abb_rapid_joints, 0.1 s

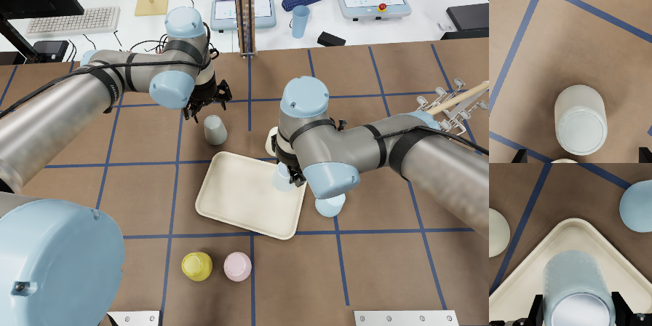R joints 106 -79 112 -123 -90 79, 458 -106 128, 0 0 -100, -89 -45 0, 61. L joints -101 -123 -80 -67 90 -38, 652 109 126, 0 0 -100, 45 -89 0, 88. Camera 181 -22 795, 42 4 -91, -2 -100 -5
T_ROB_R: MoveAbsJ [106.1,-79.2,111.7,-123.0,-89.9,78.8], vmax, fine, tool0;
T_ROB_R: g_MoveTo 61.1;
T_ROB_L: MoveAbsJ [-100.9,-123.0,-80.0,-67.4,89.9,-38.1], vmax, fine, tool0;
T_ROB_L: g_MoveTo 87.6;

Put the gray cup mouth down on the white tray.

T_ROB_R: MoveAbsJ [106.1,-78.8,112.1,-123.7,-89.9,78.8], vmax, fine, tool0;
T_ROB_R: g_MoveTo 20.7;
T_ROB_L: MoveAbsJ [-100.9,-123.3,-80.2,-66.8,89.9,-38.0], vmax, fine, tool0;
T_ROB_L: g_MoveTo 87.8;
